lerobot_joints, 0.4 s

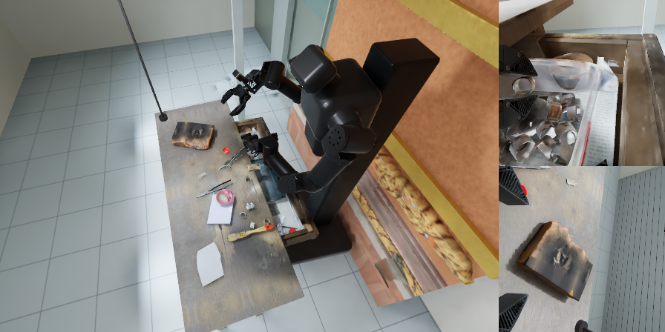R joints 21 -9 -28 -153 9 67 54, 378 -325 161, 78 25 -57, 30 -95 0, 103. L joints -25 1 -77 -76 -75 0 -28, 280 -302 -70, 28 -73 -62, -12 61 -78, 24. Camera 433 690 1074, -11 -57 -82, -98 19 0
{"right_j1.pos": 20.9, "right_j2.pos": -9.2, "right_j3.pos": -28.5, "right_j4.pos": -153.0, "right_j5.pos": 9.4, "right_j6.pos": 67.4, "right_j7.pos": 53.7, "right_grip.pos": 100, "left_j1.pos": -24.8, "left_j2.pos": 1.3, "left_j3.pos": -77.4, "left_j4.pos": -75.5, "left_j5.pos": -75.0, "left_j6.pos": 0.2, "left_j7.pos": -28.0, "left_grip.pos": 24}

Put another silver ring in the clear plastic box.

{"right_j1.pos": 20.9, "right_j2.pos": -9.2, "right_j3.pos": -28.5, "right_j4.pos": -153.0, "right_j5.pos": 9.4, "right_j6.pos": 67.4, "right_j7.pos": 53.7, "right_grip.pos": 100, "left_j1.pos": -24.8, "left_j2.pos": 1.5, "left_j3.pos": -77.4, "left_j4.pos": -75.4, "left_j5.pos": -74.8, "left_j6.pos": 0.2, "left_j7.pos": -27.3, "left_grip.pos": 37}
